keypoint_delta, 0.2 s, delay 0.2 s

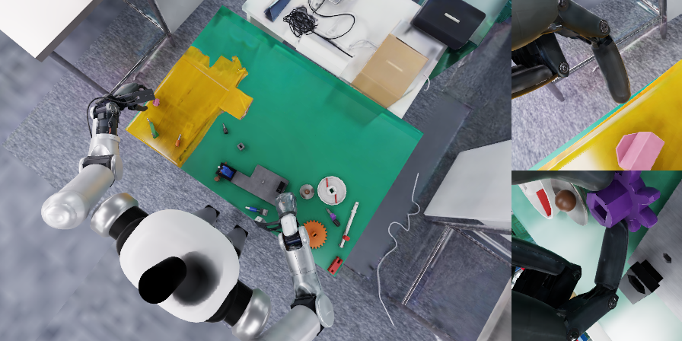R 122 1073 -11, 32 94 10, -21 -3 98, 19, tips 70 131 57, 54 126 141, 33 96 74, 11 104 76, -12 113 68. L -485 1036 458, 38 92 -1, -20 8 -98, 53, tips 54 -120 102, 2 -147 152, -10 -96 73, -31 -98 75, -50 -97 68. Camera 1117, 1 99 13, 100 -1 0

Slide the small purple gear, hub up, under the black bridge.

R488503505499499522496499500t500500500 L500500500499500495501500504t500499499i500500500
